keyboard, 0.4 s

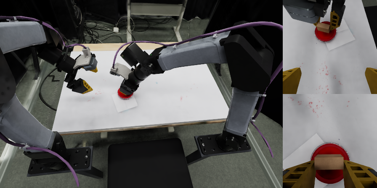R -51 523 389, -50 85 15, 29 0 96, 34. L -177 453 369, 67 75 -1, -1 0 -100, 92. Camera 583, 4 83 56, 100 -5 0

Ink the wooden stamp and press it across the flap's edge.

R> d1 s5 e4 x11
